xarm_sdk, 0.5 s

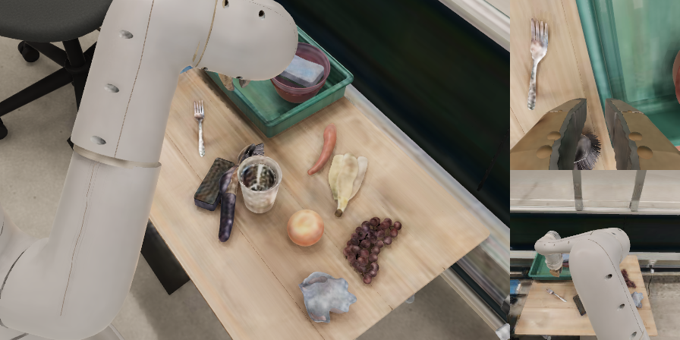R 629 192 115, 0 0 -100, 96 -29 0, 37. Camera 83 -506 1046, 37 43 -82, 76 -65 1
arm.set_servo_cartesian([628.5, 191.6, 115.0, -180.0, 0.1, 73.0])
arm.set_gripper_position(213)

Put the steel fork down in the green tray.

arm.set_servo_cartesian([530.1, 211.6, 73.0, -180.1, 0.0, 56.7])
arm.set_gripper_position(208)
